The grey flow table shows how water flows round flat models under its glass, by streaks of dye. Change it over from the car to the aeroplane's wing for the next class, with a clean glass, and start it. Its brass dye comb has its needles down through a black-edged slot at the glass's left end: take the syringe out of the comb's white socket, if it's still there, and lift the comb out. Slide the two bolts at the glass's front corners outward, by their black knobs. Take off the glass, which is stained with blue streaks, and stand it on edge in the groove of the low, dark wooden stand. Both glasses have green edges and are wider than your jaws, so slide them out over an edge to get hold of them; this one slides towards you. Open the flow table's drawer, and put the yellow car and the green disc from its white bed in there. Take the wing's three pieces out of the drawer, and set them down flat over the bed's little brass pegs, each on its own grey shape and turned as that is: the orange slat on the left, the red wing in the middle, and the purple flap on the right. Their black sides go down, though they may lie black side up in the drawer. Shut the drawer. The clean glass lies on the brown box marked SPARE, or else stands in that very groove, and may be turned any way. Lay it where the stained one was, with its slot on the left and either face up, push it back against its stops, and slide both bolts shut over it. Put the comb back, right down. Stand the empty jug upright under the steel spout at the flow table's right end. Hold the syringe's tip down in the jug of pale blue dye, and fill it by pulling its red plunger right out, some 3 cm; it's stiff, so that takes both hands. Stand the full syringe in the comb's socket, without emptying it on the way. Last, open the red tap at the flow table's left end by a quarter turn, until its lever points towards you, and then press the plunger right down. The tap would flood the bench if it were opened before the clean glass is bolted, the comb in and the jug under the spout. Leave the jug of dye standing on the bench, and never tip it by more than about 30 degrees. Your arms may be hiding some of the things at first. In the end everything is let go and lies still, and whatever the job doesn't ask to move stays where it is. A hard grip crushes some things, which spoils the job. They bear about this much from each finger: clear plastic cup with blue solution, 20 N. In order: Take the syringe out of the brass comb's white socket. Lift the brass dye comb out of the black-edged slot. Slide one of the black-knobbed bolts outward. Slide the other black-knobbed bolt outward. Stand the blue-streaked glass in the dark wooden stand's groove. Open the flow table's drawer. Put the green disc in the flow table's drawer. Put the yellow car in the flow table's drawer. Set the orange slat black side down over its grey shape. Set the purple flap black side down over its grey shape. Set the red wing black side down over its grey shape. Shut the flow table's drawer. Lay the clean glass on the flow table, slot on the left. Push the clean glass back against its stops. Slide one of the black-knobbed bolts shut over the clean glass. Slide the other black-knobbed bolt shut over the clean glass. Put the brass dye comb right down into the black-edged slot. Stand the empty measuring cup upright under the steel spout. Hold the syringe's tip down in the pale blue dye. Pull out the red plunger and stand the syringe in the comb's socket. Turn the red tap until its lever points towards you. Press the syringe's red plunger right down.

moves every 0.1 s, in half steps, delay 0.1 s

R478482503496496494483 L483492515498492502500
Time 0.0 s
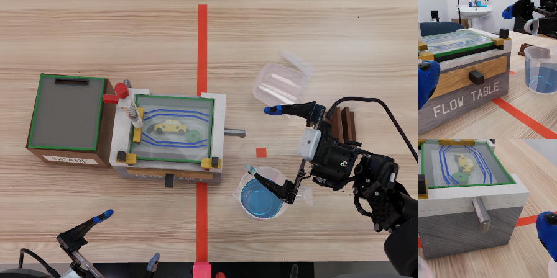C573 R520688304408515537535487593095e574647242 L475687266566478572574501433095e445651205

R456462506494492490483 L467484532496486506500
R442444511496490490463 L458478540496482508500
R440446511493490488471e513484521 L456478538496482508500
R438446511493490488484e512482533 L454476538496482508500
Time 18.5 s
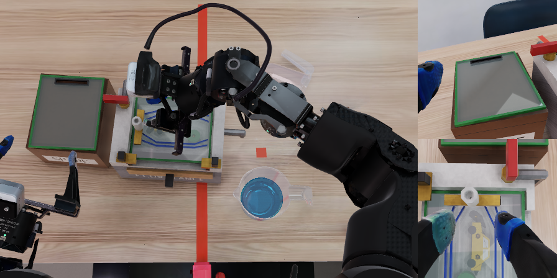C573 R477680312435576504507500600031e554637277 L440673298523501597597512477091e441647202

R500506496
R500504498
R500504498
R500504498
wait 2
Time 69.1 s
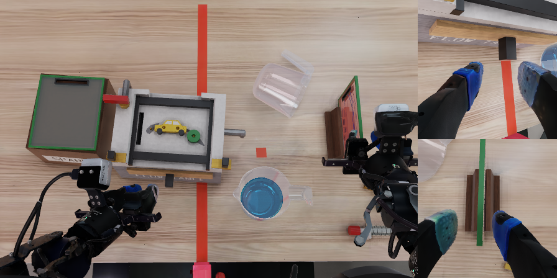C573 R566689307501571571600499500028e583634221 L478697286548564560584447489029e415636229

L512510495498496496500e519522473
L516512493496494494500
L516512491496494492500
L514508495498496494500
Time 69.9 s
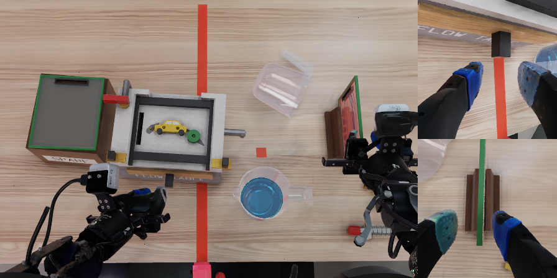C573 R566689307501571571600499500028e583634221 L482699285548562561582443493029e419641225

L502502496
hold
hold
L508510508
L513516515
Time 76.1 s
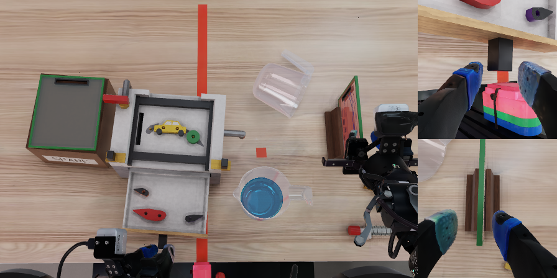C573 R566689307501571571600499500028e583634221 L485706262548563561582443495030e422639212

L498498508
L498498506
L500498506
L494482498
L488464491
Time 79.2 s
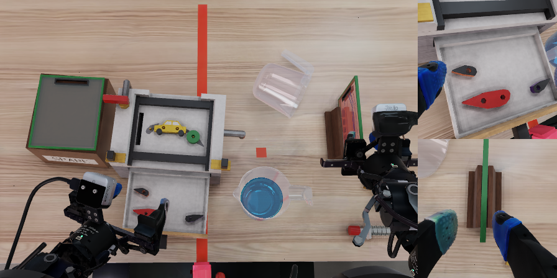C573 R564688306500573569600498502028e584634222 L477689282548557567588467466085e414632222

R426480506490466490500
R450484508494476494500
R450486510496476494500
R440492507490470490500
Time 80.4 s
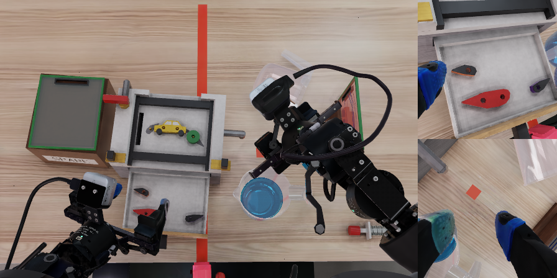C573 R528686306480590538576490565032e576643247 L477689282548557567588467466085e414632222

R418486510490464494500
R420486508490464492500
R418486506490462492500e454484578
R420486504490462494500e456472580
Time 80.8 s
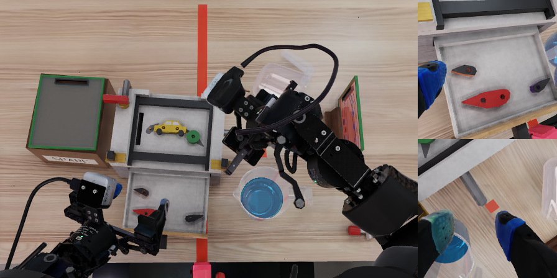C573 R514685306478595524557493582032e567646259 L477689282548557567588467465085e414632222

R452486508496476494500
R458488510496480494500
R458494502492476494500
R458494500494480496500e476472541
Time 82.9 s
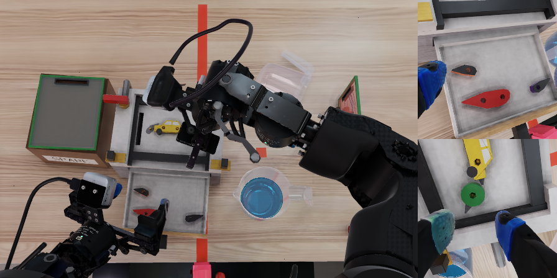C573 R497688307480598508532499595032e555637277 L477689282548557567588467465085e414632222

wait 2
R496510498
R492522496
R494518494
R496516496
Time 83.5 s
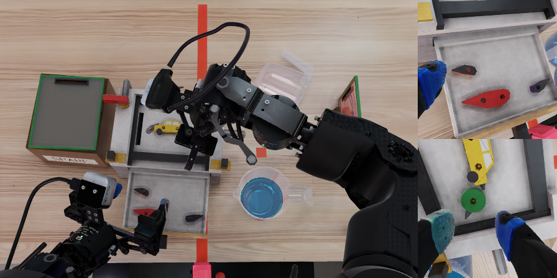C573 R497690307480598508532499595032e555638277 L477689282548557567588467465085e414632222

R496514500
R496516498
R496516498
R496514500e490516490
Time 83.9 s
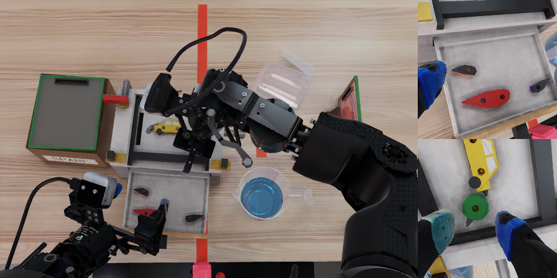C573 R496693307480598508532499595032e554639276 L477689282548557567588467465085e414632222

R498516500e489518488
R494514498
R496508500
hold
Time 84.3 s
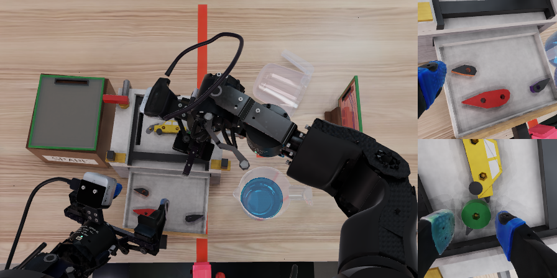C573 R496696307480598507531499595032e552641275 L477689282548557567588467465085e414632222

R500498502500500500492
R500498502500500500492
R500498502502500500484
R500498502502500500484
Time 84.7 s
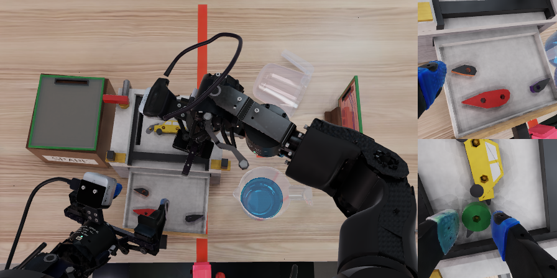C573 R495697307480598507531499595024e552641275 L477689282548557567588467465085e414632222

R500500500500500500486
R500500500500500500492
R500500500500502500492
R500500500500500500492
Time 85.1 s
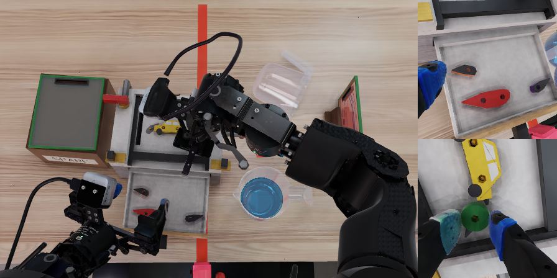C573 R495697307480598508531499595022e552641275 L477689282548557567588467465085e413632222

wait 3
R500482500 L480494499500502504500
R500464500 L458488496500502508500
R498460500500502502490 L434482493501502514500
R500466502 L427478489501504514500
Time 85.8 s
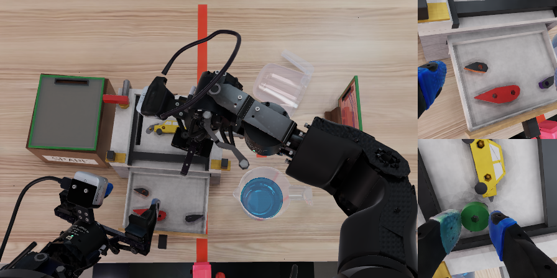C573 R495693306480598507531499595022e552641275 L472688282546559567589470465085e411627224

R502476500500504500490 L439484489499504512500
R496486494500510500490 L439486487499506514500
R494492490500514500490 L435482487499506514500
R491496486500510500490e500496504 L437484487499506514500
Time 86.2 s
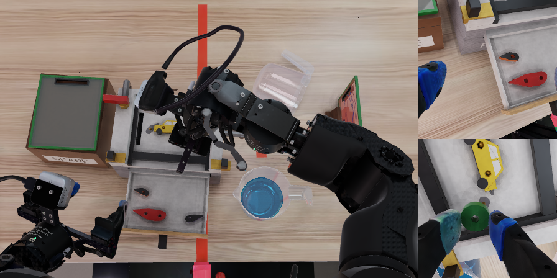C573 R494689306480598508536499593022e552640276 L460684281543561567590476464085e407612230

R483498479498518500490e492498504 L437484487497506514500
R477500471498524498490 L431484485497506514500
R477498477500516500490 L445488491499504514500
R474500467498518500490 L456494492499504512500
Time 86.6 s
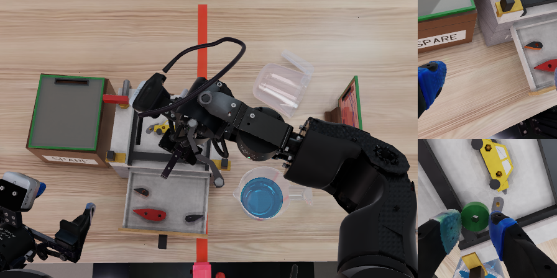C573 R492688302482598511549500587022e551640276 L449680279540564566591483461085e408598241

R476502461496530498490 L464490494498502508500
R471514443496530500490 L472494497500502506500
R473522441498524502490 L488496501
R482522451498516500490
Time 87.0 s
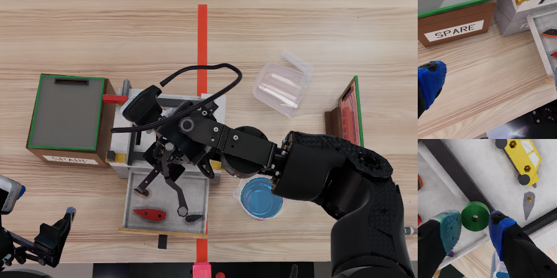C573 R487690296484598514566500575022e548643274 L443679278538566564591487460085e409593244

R486520461500510500490 Le497500486
R488520469502510500490 Le497500482
R490520468500508500490 L500498506
R493512480
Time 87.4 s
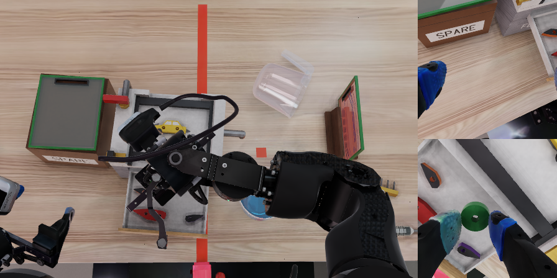C573 R485694289486598515573500568022e546647271 L442679278538566565591487460085e409593243

R493510486500502500490e491524472
R496512490e488528467
R493514480496504502490
R495516486
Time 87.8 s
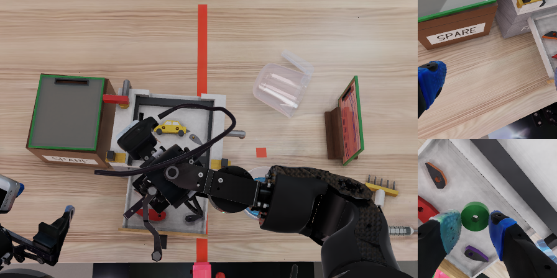C573 R484696287486598517574499567022e544650267 L443679278538566565591487460085e409593243

R498514496
R498514500
R498512500e493516476 Le497500486
R498508498e493514478 Le497500486
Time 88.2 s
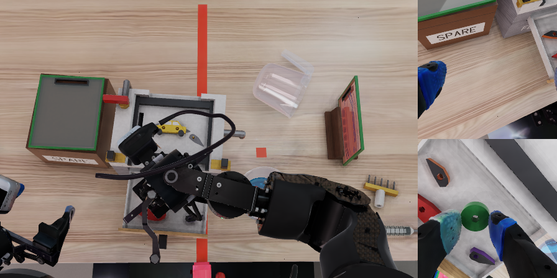C573 R484698286487598516575499566022e544652265 L442679278538566564591487460085e409593242

R498504492 L500496506
R500502494
hold
hold
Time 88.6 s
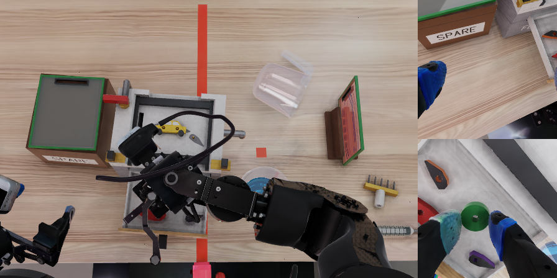C573 R484699286486598517575499566022e543653262 L443679278538566565591487460085e409593241

hold
hold
hold
R500510500
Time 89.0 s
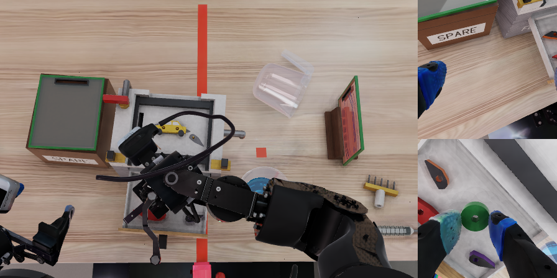C573 R484699286486598516575499566022e543653262 L442679278538566565591487460085e409593241

R500516502
R500520500
R500514498
R500514498
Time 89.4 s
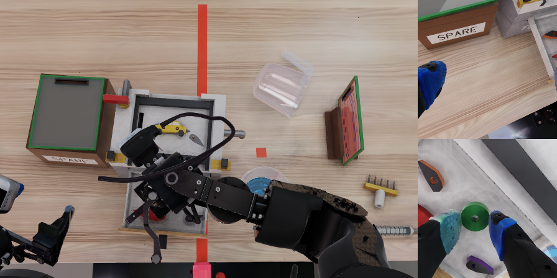C573 R484702286487598516575499566022e543654261 L442679278538566565591487460085e409593241

R498514500e495510482
R500518500e493510480
R498514496
R498506496
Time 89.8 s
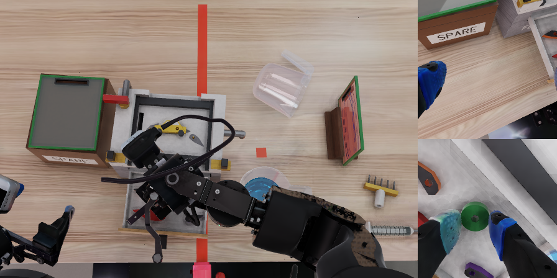C573 R485705285487598516575500566022e543655259 L442679278538566565591487460085e409593241

hold
hold
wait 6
R500500500500500500514 L510502508496508506494
R500500500500500500513 L521502515495514512494
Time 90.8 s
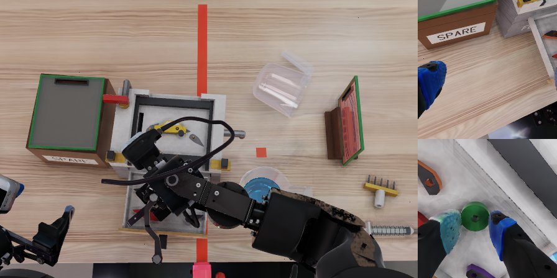C573 R484705285486598516575500566023e543655259 L442679278538567564590487459085e409593241

R502488498500500500509 L536496530497524516484
R504476496 L542498534495530518487
R508466496 L544496538495532520484
R512464499 L546496538495530518489
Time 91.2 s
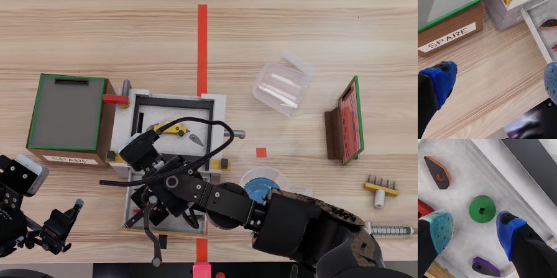C573 R484702284486598515575501566034e543655259 L448681282539576552583496445067e408595240

R522476499504500502500 L550498538495530518484
R528486499504500504500 L550500536495530516489
R550494494502500506500 L550498536497528514486
R564498489502500510500 L550496546497526514490e536678490
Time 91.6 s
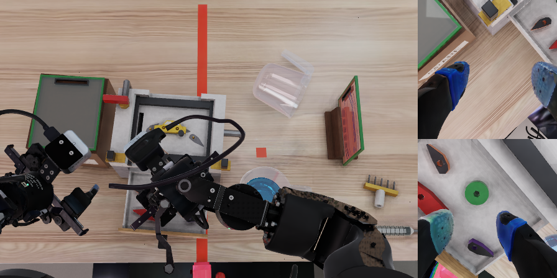C573 R487697283483597517574501567034e548654258 L456682286536586536567502426048e407610234

R580500492504502508500 L553484564505524512490
R588500496504504508500 L551482560505526512494
R588498498504504508500 L547482552504522510500
R590498500506506504500 L540488544502520510500
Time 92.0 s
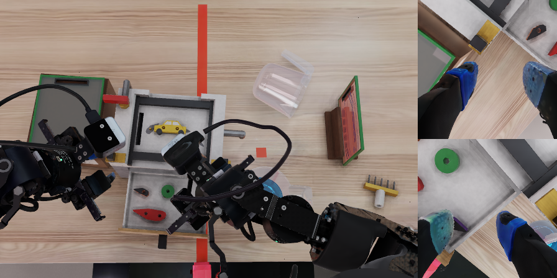C573 R497696283475595521574505567034e561653253 L462683291532591526555505417037e412633235

R590496504506506502500 L536492536498520510500
R590496506506506504500 L536494534498520510500
R562500503504506500500 L525492523500512504500
R564498503504506498500 L527494521498512504500e508490548
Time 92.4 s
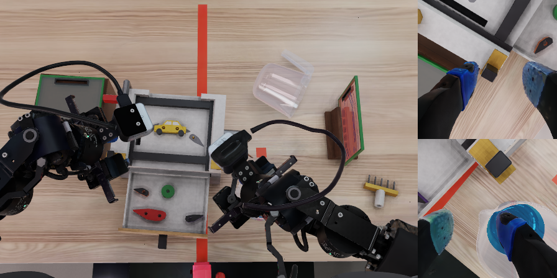C573 R514694284470592527576506564034e577644244 L469682297527594520541508409036e419641247

R564490505506506504500 L525500521496518510500e513484559
R587488512510508502500 L525496529497520514500
R560496503504504498500 L519492525500512508500
R560494501504506498500 L525494521498514506500
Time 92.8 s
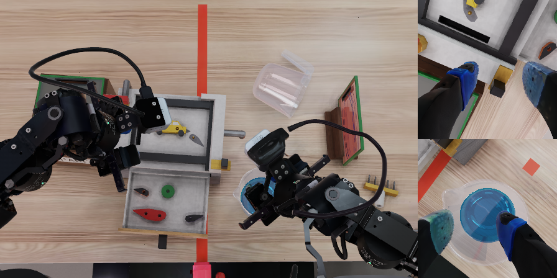C573 R523692286467589533578506562034e584636239 L472683300522596514531507405036e422640255

R564486505506506504500 L527500519496518510500e521480553
R587486510510508502500 L535498524495520512500e527474563
R562494503504506498500 L521492521498512508500
R562494499504506496500 L521492525500512508500
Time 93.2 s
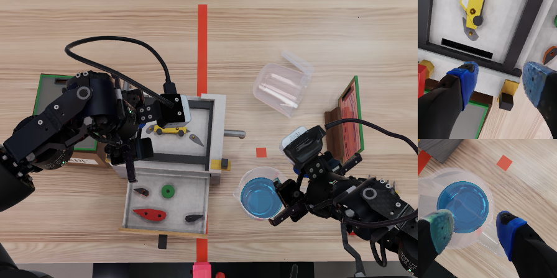C573 R533689288465585540580506559034e590624235 L477684302516598508520505402036e426638264

R564482503508506504500 L525500519496518510500
R584478506510508502500 L533500522495522512500e539470554
R562490499504506494500 L525496515496512506500e520464541
R558486495504506494500 L519492521500510508500
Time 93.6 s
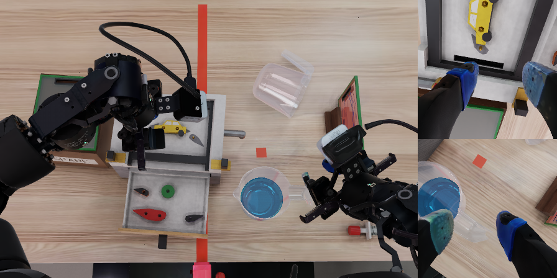C573 R546685290465581548583504555034e593607236 L481684306509600504507503400036e433635272

R560476495508508504500 L521494521498514508500
R580472496508510502500 L529500519494518510500
R560486495502506496500 L521498511496510506500e525472529
R554478495504506496500 L514498507498506504500e513470521
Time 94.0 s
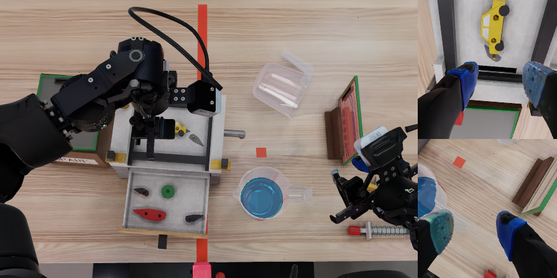C573 R556680290465576554586503551034e591595238 L484684309503600501498501400036e438631278

R552468495510510502500 L508496510500506504500
R560468495510512498500 L509498512
R546476496506508496500 L512500503500504500500
R536478498504506498500 L508506502
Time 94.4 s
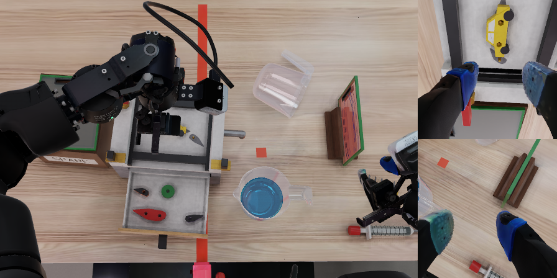C573 R564675289467573560589502546034e589587240 L485683311500600501495501400036e441628281

R532480498504506498500 L506510502498502500500
R530482499504508496500 L504512502
R522484497502506498500e495488484 L506510500
R514490499e499496482 L506508498
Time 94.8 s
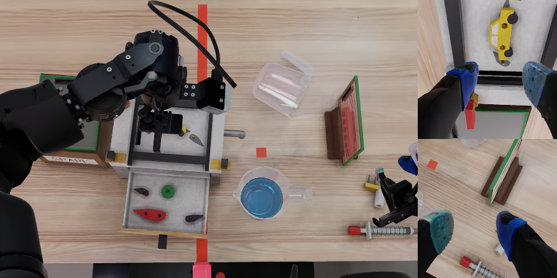C573 R569672289470571564591500542034e588583239 L486684312499600501493501400036e442628281

R508494502 L504512496
R502498502 L504516496
L504520496
L504520494
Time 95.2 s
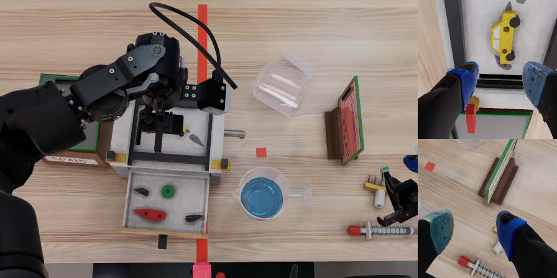C573 R570671289471571564591500541034e588583237 L486686312499600501493501400036e442629281

L504518494
Re501504488 L504512494
Re501504488 L504506496
L504504496
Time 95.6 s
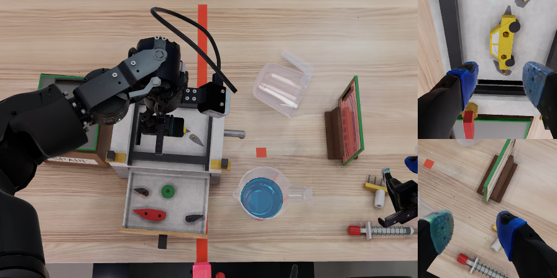C573 R571671289471571564591499541034e588583237 L486688312499600501493501400036e443630281

L504504498
L504504498
L504504496
L502502496
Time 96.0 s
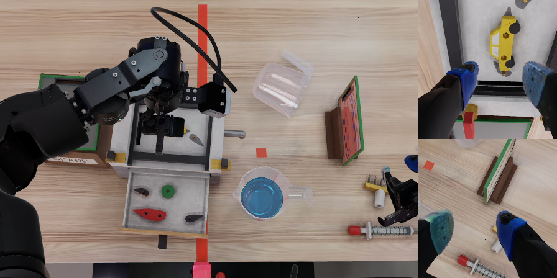C573 R570671289471571564591500541034e588583236 L486688312500600501493501400036e443630281

hold
hold
hold
L500512500
